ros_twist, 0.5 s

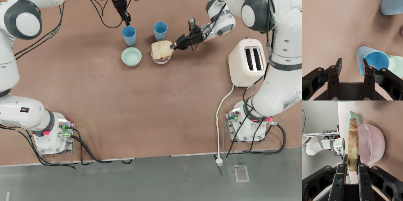R 395 -160 88, -26 93 -25, 7 -24 -97, 16. L 571 105 122, -11 -9 -99, -85 -51 14, 45. Camera -220 -9 1079, 29 -1 -96, -6 -100 -1

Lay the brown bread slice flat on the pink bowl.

right_twist: {linear: {x: 0.005, y: -0.020, z: 0.000}, angular: {x: -0.01, y: 0.00, z: 0.00}}
right_gripper: {position: 0.055}
left_twist: {linear: {x: -0.014, y: 0.048, z: 0.101}, angular: {x: 0.00, y: -0.01, z: 0.01}}
left_gripper: {position: 0.085}
